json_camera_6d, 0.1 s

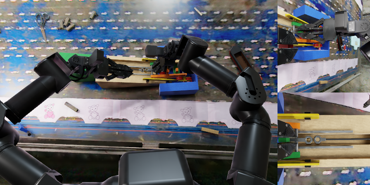R 84 -123 1077, -35 25 90, -4 -97 25, 9. L -42 -90 937, 87 9 49, 4 97 -25, 8. Camera 1102, -7 -24 -97
{"right": {"position": [0.084, -0.123, 1.077], "rotation": [-0.937, -0.054, -0.346, -0.037, -0.967, 0.252], "gripper": 0.009}, "left": {"position": [-0.042, -0.090, 0.937], "rotation": [0.493, -0.232, -0.839, 0.038, 0.969, -0.245], "gripper": 0.008}}

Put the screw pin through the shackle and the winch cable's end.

{"right": {"position": [0.079, -0.123, 1.076], "rotation": [-0.936, -0.053, -0.347, -0.038, -0.967, 0.251], "gripper": 0.000}, "left": {"position": [-0.042, -0.090, 0.937], "rotation": [0.493, -0.232, -0.839, 0.038, 0.969, -0.245], "gripper": 0.000}}
